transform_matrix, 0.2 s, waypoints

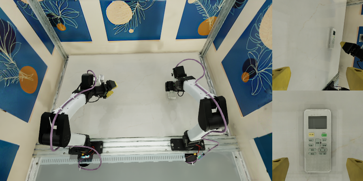R 359 -262 84, 42 -1 -91, -2 -100 0, 73. L 322 135 150, 38 -78 -50, 10 -50 86, 69. Camera -176 3 956, 51 -1 -86, -3 -100 -1
right matrix: 0.906 -0.019 0.422 0.359 -0.018 -1.000 -0.006 -0.262 0.422 -0.002 -0.907 0.084; gripper: 0.073
left matrix: 0.917 0.102 0.385 0.322 0.381 -0.503 -0.776 0.135 0.114 0.859 -0.500 0.150; gripper: 0.069

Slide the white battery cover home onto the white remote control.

done
